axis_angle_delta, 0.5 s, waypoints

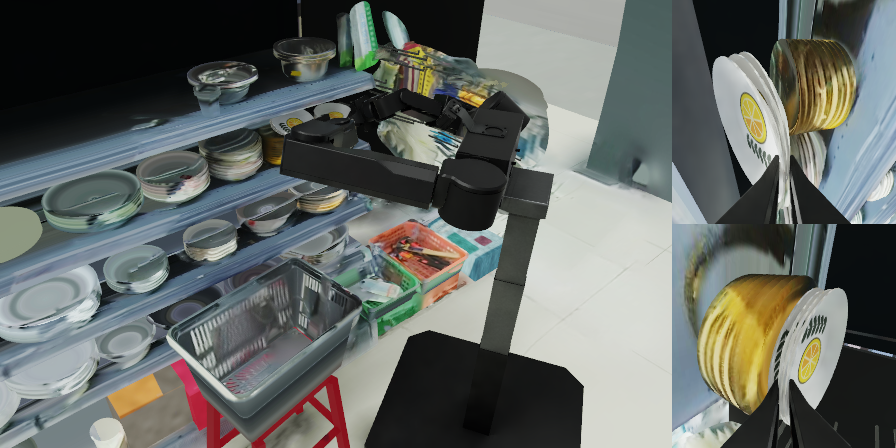R 485 -364 83, 81 -28 -52, 49 -16 85, 7. L 531 -127 126, 88 -33 -33, -31 11 -94, 7. Camera -118 1235 844, 31 -77 -56, -93 -37 0

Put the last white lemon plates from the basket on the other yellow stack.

right position: -0.6 0.2 1.0; rotation: -0.34 -0.93 -0.11 1.3; gripper: 1.8
left position: 3.1 -1.4 -1.2; rotation: -0.33 -0.67 -0.66 2.1; gripper: 0.0
